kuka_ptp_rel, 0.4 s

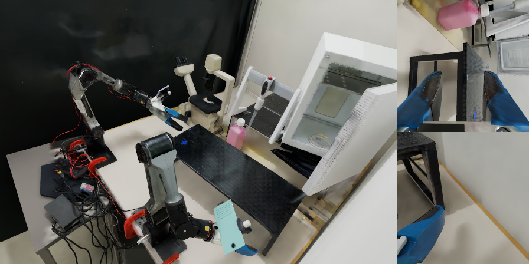R joints -93 78 -11 -75 -54 169, 212 -541 75, 76 -52 -39, -56 -83 -1, 62. L joints 5 84 -38 81 -54 7, 357 47 169, 53 -78 -33, 5 -36 93, 61. Camera -272 -663 862, 58 54 -61, 74 -66 12

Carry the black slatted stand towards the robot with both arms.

R: PTP_REL {A1 -0.05, A2 0.06, A3 -0.05, A4 0.00, A5 -0.08, A6 -0.06}
R: GRIP(62.3)
L: PTP_REL {A1 0.14, A2 0.11, A3 -0.09, A4 0.10, A5 -0.09, A6 -0.03}
L: GRIP(62.8)
